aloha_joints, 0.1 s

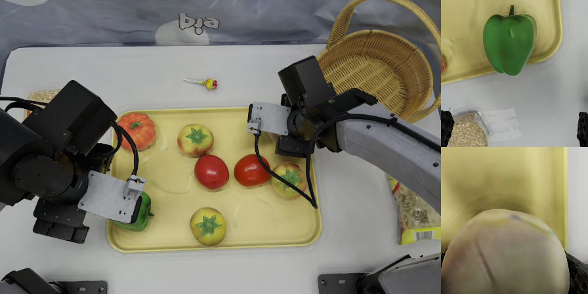R joints 24 96 56 -30 2 -59, 325 -160 41, 31 9 -95, 94 -15 30, 72. L joints -36 74 70 -85 0 68, 164 188 173, 1 0 -100, -97 25 -1, 93. Camera 55 -7 721, 32 -2 -95, -3 -100 1
[-0.620, 1.296, 1.220, -1.486, -0.006, 1.191, 0.99, 0.426, 1.681, 0.977, -0.532, 0.038, -1.021, 0.77]

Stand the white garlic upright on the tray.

[-0.620, 1.296, 1.220, -1.486, -0.006, 1.191, 1.00, 0.422, 1.696, 0.978, -0.522, 0.032, -1.022, 0.71]
